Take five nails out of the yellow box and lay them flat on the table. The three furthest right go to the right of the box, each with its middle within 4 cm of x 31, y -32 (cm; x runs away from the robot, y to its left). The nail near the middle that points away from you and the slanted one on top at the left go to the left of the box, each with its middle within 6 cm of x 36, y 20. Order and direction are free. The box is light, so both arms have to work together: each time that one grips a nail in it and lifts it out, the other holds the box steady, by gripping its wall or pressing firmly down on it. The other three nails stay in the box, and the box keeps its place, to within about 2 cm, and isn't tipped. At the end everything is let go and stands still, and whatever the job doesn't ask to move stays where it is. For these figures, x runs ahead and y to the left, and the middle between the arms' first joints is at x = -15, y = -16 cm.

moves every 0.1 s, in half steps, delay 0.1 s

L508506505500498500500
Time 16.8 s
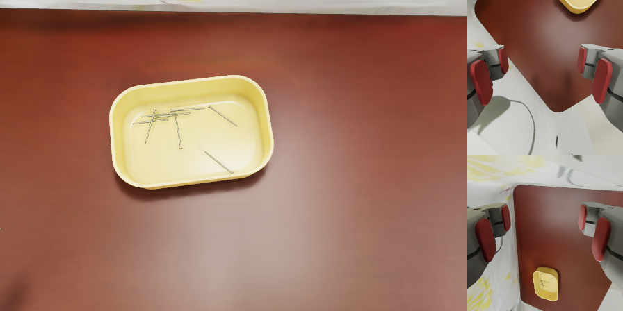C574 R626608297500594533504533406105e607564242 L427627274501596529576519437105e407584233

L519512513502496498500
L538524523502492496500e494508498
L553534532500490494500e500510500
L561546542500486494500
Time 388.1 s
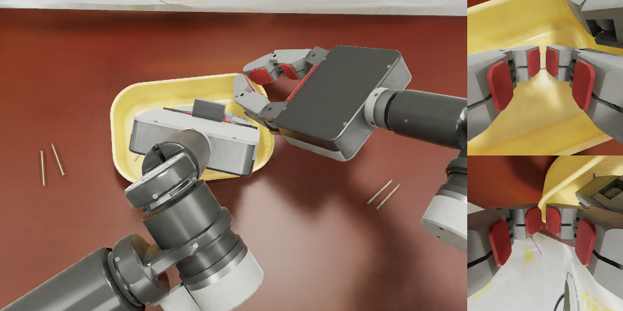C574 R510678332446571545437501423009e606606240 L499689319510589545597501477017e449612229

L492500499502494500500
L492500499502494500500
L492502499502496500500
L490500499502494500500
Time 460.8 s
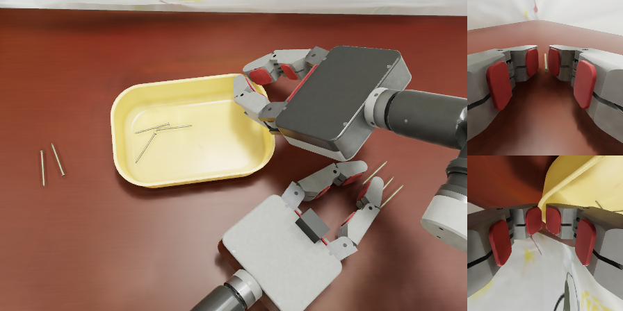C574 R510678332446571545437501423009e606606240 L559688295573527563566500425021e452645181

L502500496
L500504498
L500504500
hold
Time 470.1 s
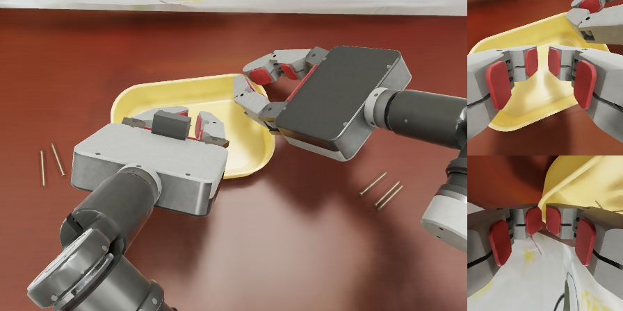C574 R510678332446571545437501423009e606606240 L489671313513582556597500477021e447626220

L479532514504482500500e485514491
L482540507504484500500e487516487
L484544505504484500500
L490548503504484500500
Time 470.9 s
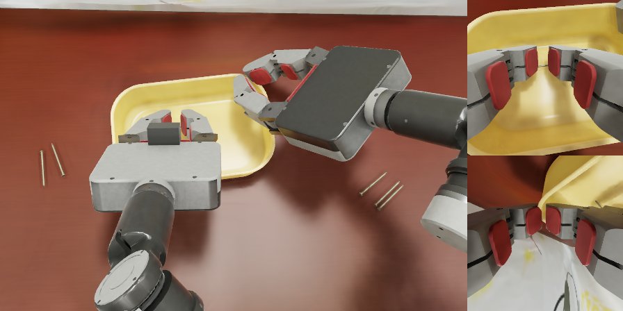C574 R510678332446571545437501423009e606606240 L483685317500579562600500500021e446632214

L500502500
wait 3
L500502500
L500506502500496500500
L500508502
L500506500502496500500
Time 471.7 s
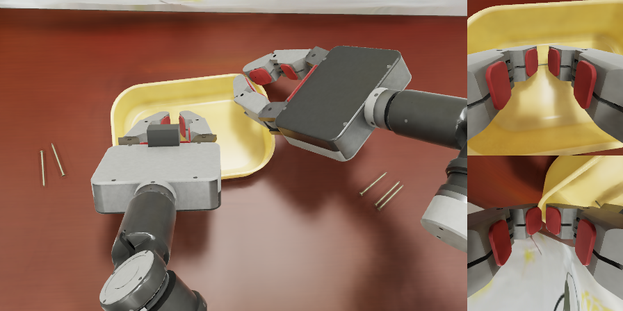C574 R510678332446571545437501423009e606606240 L483686317499579562600500501021e447632213

L498508500
L500510500500498502500
L500508502500496500500
L500506502
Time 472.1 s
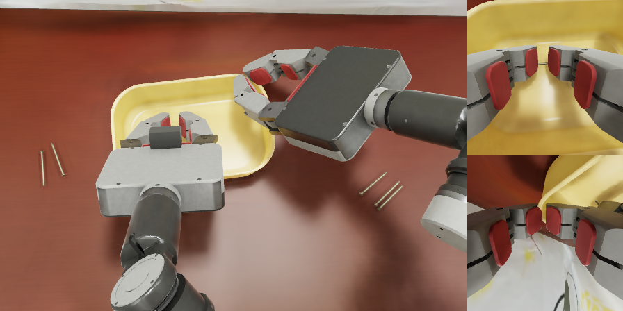C574 R510678332446571545437501423009e606606240 L482687317497578562600500504021e447632213

hold
L500502502502498502500
L498502504
L500502504
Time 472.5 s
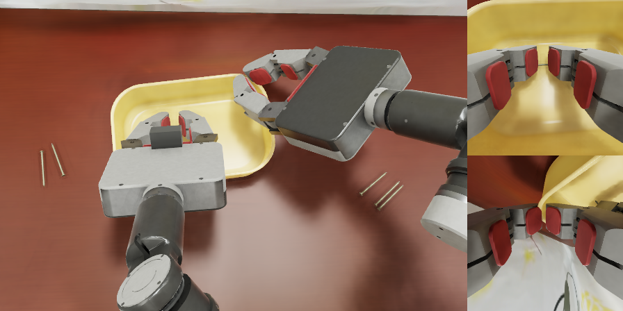C574 R510678332446571545437501423009e606606240 L482688318496577563600500506021e448632213

L500500504
L500500504
L500500504
L500500504
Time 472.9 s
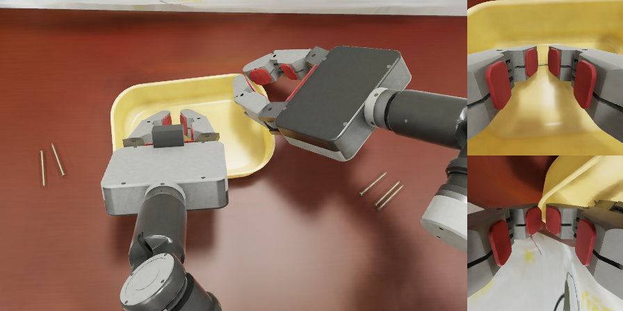C574 R510678332446571545437501423009e606606240 L483688318496577563600501505021e448632213

L500500504
L498500504502498500500
L498502504
hold
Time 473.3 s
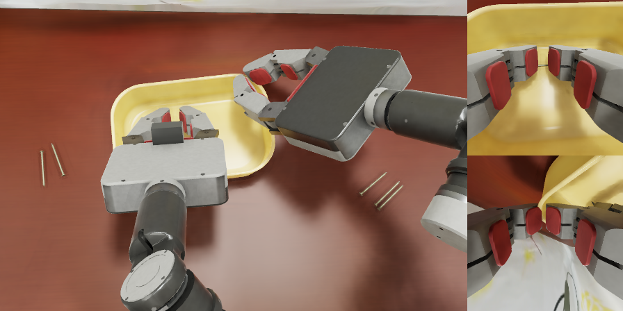C574 R510678332446571545437501423009e606606240 L482688320495577564600501506021e448632213

L500500502
L500500504
L498502504
L500502504
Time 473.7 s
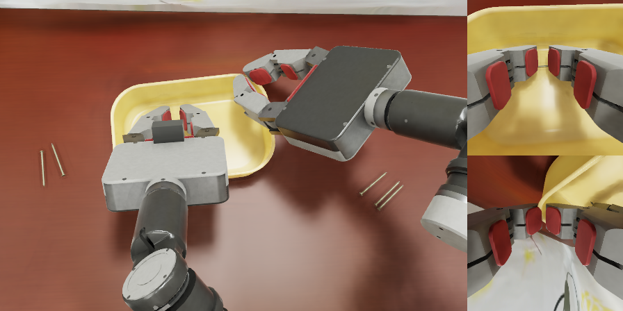C574 R510678332446571545437501423009e606606240 L482688321495577564600501506021e448631213

hold
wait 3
L498500502
L498500504502498500500
L500500504
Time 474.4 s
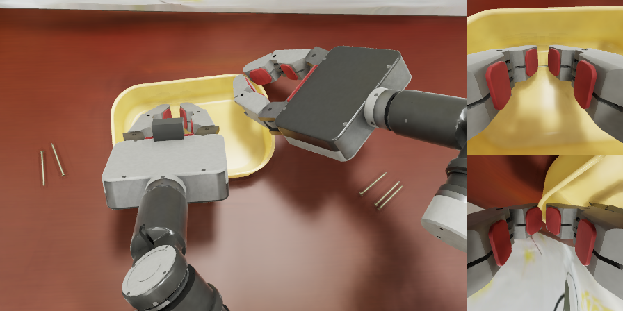C574 R510678332446571545437501423009e606606240 L482688321495576564600500507021e448631214

L500500502
L500500504
L500500504
L498500504
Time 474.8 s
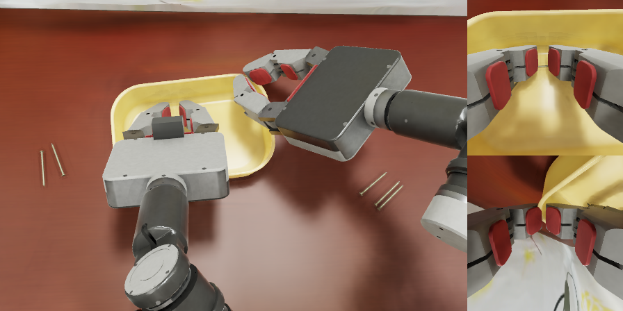C574 R510678332446571545437501423009e606606240 L482688322495576565600501507021e449631214

L498500504502498500500
L500500504
L500500504
L500500506
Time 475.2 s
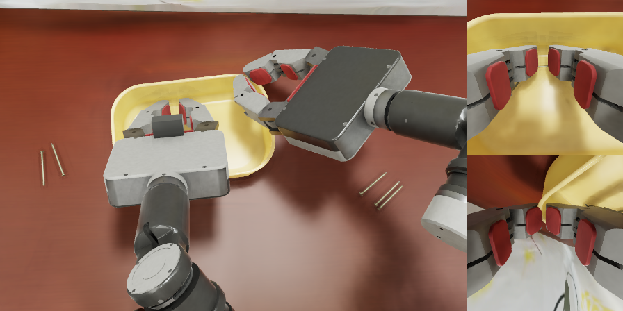C574 R510678332446571545437501423009e606606240 L482688323494575565600500508021e449631214

L500500504
hold
hold
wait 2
L498494498498500500520
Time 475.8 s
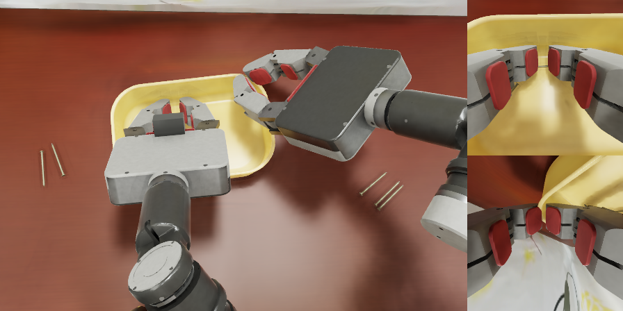C574 R510678332446571545437501423009e606606240 L482688323494575565600501508021e449630215

L500486496496500500520
L499488490496496498506
L495488484494494498500
L493490482494494500500
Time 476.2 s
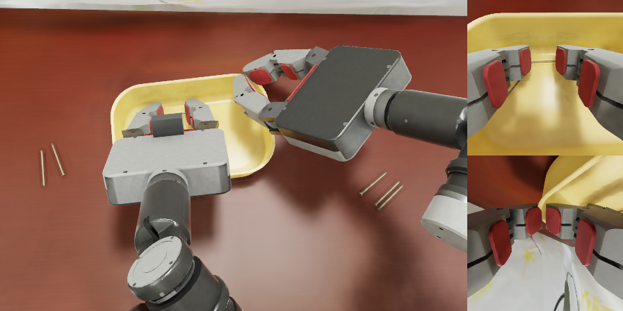C574 R510678332446571545437501423009e606606240 L482687321493578562599501510040e450629215

L495490486494494500500
L497494492
L498496494498496498500e493494509
L495500486496494498500e493494509
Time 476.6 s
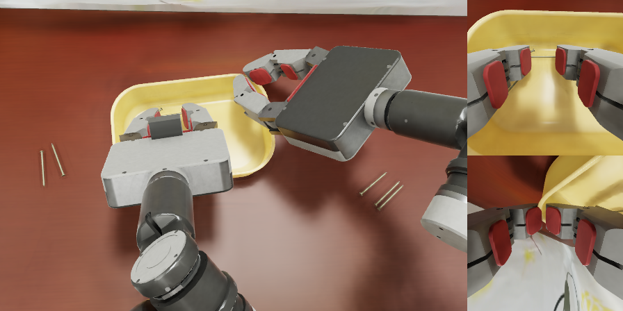C574 R510678332446571545437501423009e606606240 L481685318491580559599500514040e452627217

L497498488
L497500490498498500500
L497502490498496500500
L497500490498496500500
